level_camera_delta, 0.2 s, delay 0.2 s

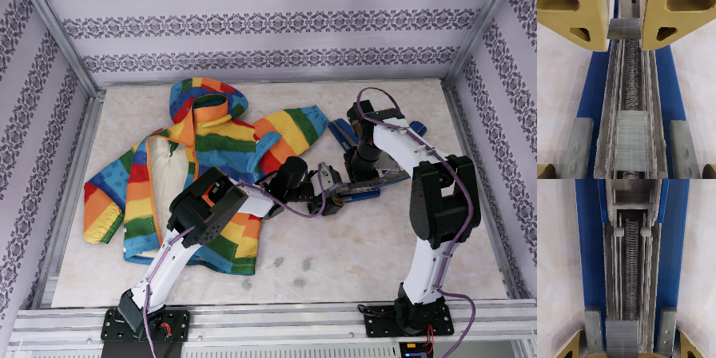R 214 891 499, -7 100 -1, 19 0 -98, 10. L 178 942 489, 91 38 17, 19 -1 -98, 59. Camera 953, -1 87 49, 100 1 0

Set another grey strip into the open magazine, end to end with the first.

R501499499499500500490 L500500500500500500485
